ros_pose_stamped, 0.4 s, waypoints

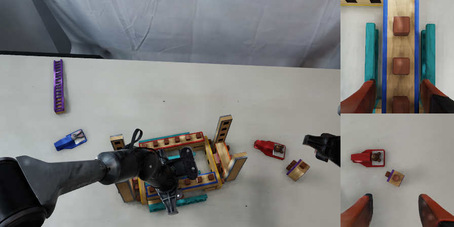R 262 -354 221, 43 -12 -90, -32 -95 -2, 44. L 230 -17 48, 10 -37 -92, -97 -24 -1, 45. Camera -7 -9 758, 55 3 -83, 5 -100 0
right_pose: {position: {x: 0.2617, y: -0.3543, z: 0.2206}, orientation: {x: 0.961, y: -0.159, z: 0.226, w: 0.025}}
right_gripper: {position: 0.0442}
left_pose: {position: {x: 0.2295, y: -0.0169, z: 0.0478}, orientation: {x: 0.773, y: -0.604, z: 0.155, w: 0.118}}
left_gripper: {position: 0.0449}

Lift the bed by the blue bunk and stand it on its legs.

right_pose: {position: {x: 0.2617, y: -0.3542, z: 0.2205}, orientation: {x: 0.961, y: -0.159, z: 0.226, w: 0.025}}
right_gripper: {position: 0.0455}
left_pose: {position: {x: 0.2287, y: -0.0175, z: 0.0479}, orientation: {x: 0.773, y: -0.603, z: 0.155, w: 0.120}}
left_gripper: {position: 0.0002}
